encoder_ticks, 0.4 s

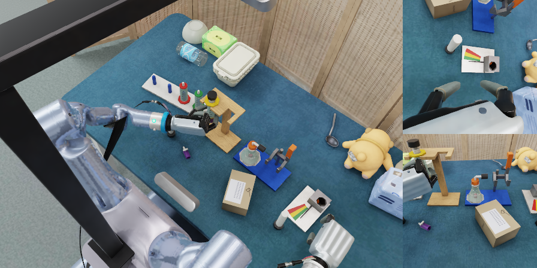R joints 0 -69 14 -106 -85 70 -13, 329 -338 168, 35 36 -86, 93 -3 36, 34, tips 3 72 132, 5 128 139, -7 87 84, -25 86 81, -44 91 80. L joints -21 -114 -60 -36 8 -76 243, 436 148 156, 100 1 1, 1 -100 1, 30, tips -1 68 136, 1 121 144, 11 83 87, 29 84 82, 48 90 80. Camera -112 -302 1196, 38 34 -86, 67 -74 0
2050,1258,2208,840,1082,2849,1898,34,3,72,132,5,128,139,-7,87,84,-25,86,81,-44,91,80,1807,748,1360,1638,2139,1182,4812,30,-1,68,136,1,121,144,11,83,87,29,84,82,48,90,80

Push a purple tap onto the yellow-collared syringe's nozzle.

2050,1258,2208,840,1082,2849,1898,40,3,72,132,5,128,139,-7,87,84,-25,86,81,-44,91,80,1807,750,1362,1636,2142,1187,4812,46,-1,65,136,1,124,144,11,83,87,29,84,82,48,90,80
